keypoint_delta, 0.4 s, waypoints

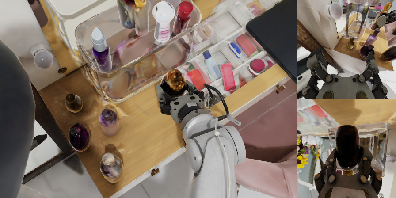R 60 851 357, -28 56 78, -94 -1 -34, 67. L -287 826 268, 57 24 79, 82 -3 -57, 121. Camera 953, 0 93 36, 100 0 0

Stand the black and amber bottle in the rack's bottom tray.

R505500511467499488543500517
